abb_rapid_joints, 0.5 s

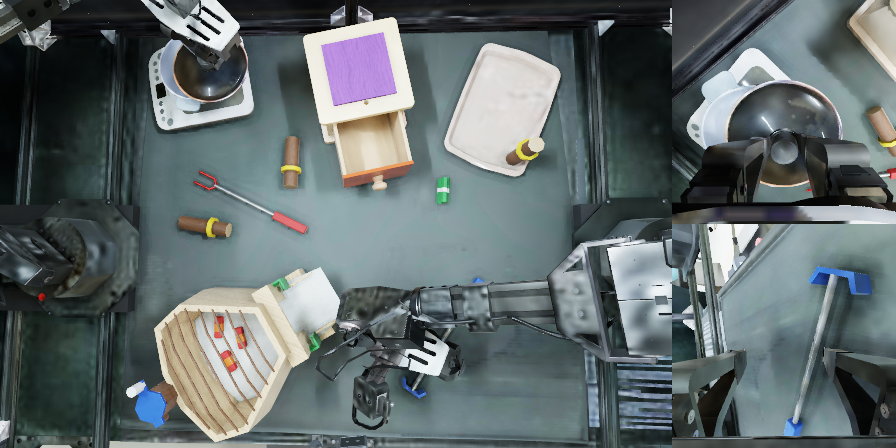R joints 8 37 -2 33 95 -69, -162 -144 47, -46 -64 -62, 17 62 -77, 64. L joints 51 12 4 0 73 -4, 307 221 135, -1 0 -100, -59 -81 1, 24. Camera -1 5 702, 9 3 -100, 0 -100 -3
T_ROB_R: MoveAbsJ [7.8,37.1,-1.7,33.2,94.7,-68.7], vmax, fine, tool0;
T_ROB_R: g_MoveTo 63.8;
T_ROB_L: MoveAbsJ [51.2,11.6,4.2,-0.1,72.9,-3.8], vmax, fine, tool0;
T_ROB_L: g_MoveTo 24.1;

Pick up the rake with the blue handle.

T_ROB_R: MoveAbsJ [11.1,29.0,5.2,27.9,83.7,-66.4], vmax, fine, tool0;
T_ROB_R: g_MoveTo 63.9;
T_ROB_L: MoveAbsJ [41.0,13.7,-1.0,-1.8,73.7,-2.5], vmax, fine, tool0;
T_ROB_L: g_MoveTo 0.0;
